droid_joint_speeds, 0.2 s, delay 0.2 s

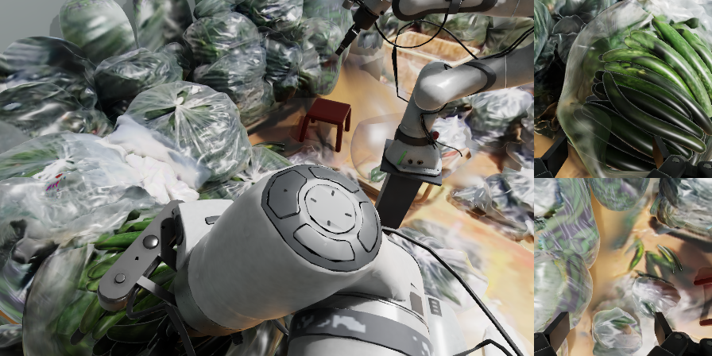R joints -5 -64 -7 -162 -2 127 -10, 351 -534 900, 49 0 -87, 0 -100 0, 88. L joints 6 -65 5 -162 2 127 8, 348 537 901, 50 3 -87, 0 -100 -4, 88. Camera 166 634 1332, 28 -66 -70, -92 -38 0

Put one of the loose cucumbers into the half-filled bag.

[0.00, 0.00, 0.00, 0.00, 0.00, 0.00, 0.00, 0.00, 0.10, 0.34, -0.42, 0.14, -0.01, -0.03, -0.60, 0.49]
